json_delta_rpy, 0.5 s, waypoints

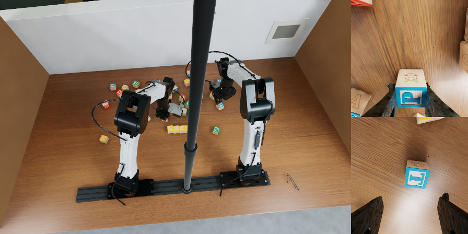R 399 -225 78, 0 0 -100, 43 -90 0, 52. L 361 81 26, 0 0 -100, -98 20 0, 29. Camera -172 47 920, 51 -2 -86, -8 -100 -2

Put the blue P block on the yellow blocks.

{"right": {"position": {"x": 0.2, "y": -0.1, "z": 0.1}, "rotation": {"roll": 0.0, "pitch": 0.0, "yaw": 0.1}}, "left": {"position": {"x": 0.0, "y": -6.9, "z": 88.7}, "rotation": {"roll": -1.6, "pitch": -3.4, "yaw": 0.4}, "grip": 0.12}}
